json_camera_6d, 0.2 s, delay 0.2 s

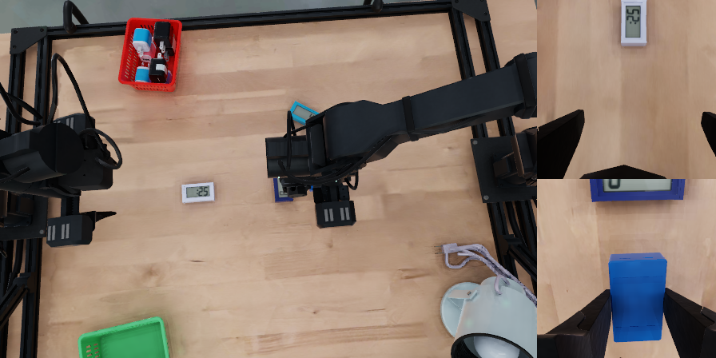R 105 2 690, 3 22 98, -8 -97 22, 33. L -256 14 601, 36 17 92, 7 97 -21, 78. Camera 722, 0 -21 -98
{"right": {"position": [0.105, 0.002, 0.690], "rotation": [-0.996, 0.086, 0.008, -0.082, -0.973, 0.217], "gripper": 0.033}, "left": {"position": [-0.256, 0.014, 0.601], "rotation": [0.929, -0.144, -0.342, 0.073, 0.974, -0.213], "gripper": 0.078}}

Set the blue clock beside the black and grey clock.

{"right": {"position": [0.105, 0.006, 0.709], "rotation": [-0.996, 0.084, 0.011, -0.080, -0.973, 0.216], "gripper": 0.000}, "left": {"position": [-0.256, 0.014, 0.601], "rotation": [0.929, -0.144, -0.342, 0.072, 0.974, -0.214], "gripper": 0.079}}
